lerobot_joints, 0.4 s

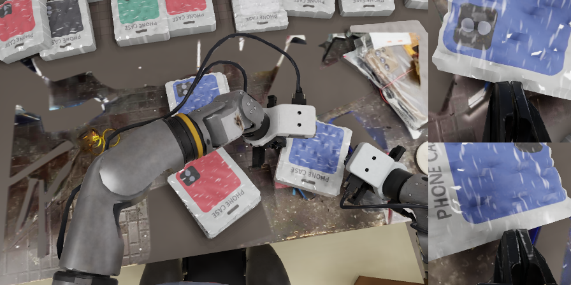R joints 7 -57 -10 -13 13 17 54, 265 -238 47, 55 42 -72, 79 -54 28, 0. L joints -95 9 -90 39 -62 34 -42, 297 -129 47, -4 -56 -83, -100 6 0, 0. Camera 101 -3 674, 30 0 -95, -1 -100 0
{"right_j1.pos": 7.2, "right_j2.pos": -57.3, "right_j3.pos": -10.1, "right_j4.pos": -13.3, "right_j5.pos": 12.9, "right_j6.pos": 17.4, "right_j7.pos": 54.2, "right_grip.pos": 0, "left_j1.pos": -95.1, "left_j2.pos": 9.3, "left_j3.pos": -90.2, "left_j4.pos": 38.6, "left_j5.pos": -62.0, "left_j6.pos": 33.7, "left_j7.pos": -41.7, "left_grip.pos": 0}

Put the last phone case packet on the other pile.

{"right_j1.pos": 6.9, "right_j2.pos": -57.1, "right_j3.pos": -10.0, "right_j4.pos": -13.0, "right_j5.pos": 13.5, "right_j6.pos": 16.0, "right_j7.pos": 55.0, "right_grip.pos": 0, "left_j1.pos": -94.8, "left_j2.pos": 9.3, "left_j3.pos": -89.5, "left_j4.pos": 38.0, "left_j5.pos": -62.3, "left_j6.pos": 32.8, "left_j7.pos": -41.7, "left_grip.pos": 0}
